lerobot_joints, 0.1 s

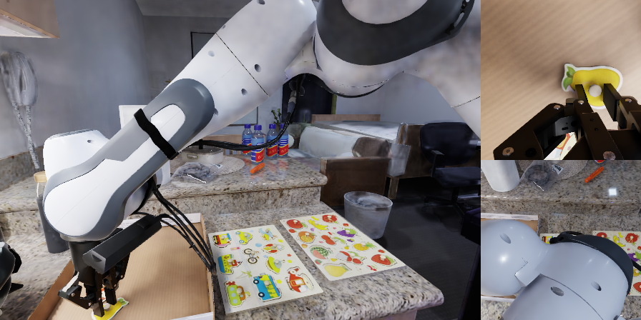R joints 30 40 20 -94 -18 131 14, 475 496 19, 0 1 -100, -69 72 0, 24. Camera 10 421 413, 87 -43 -25, -44 -90 0
{"j1.pos": 29.5, "j2.pos": 40.0, "j3.pos": 19.8, "j4.pos": -93.7, "j5.pos": -18.1, "j6.pos": 131.3, "j7.pos": 14.1, "grip.pos": 26}

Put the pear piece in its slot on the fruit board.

{"j1.pos": 29.8, "j2.pos": 39.9, "j3.pos": 19.7, "j4.pos": -93.6, "j5.pos": -17.9, "j6.pos": 130.7, "j7.pos": 14.2, "grip.pos": 0}
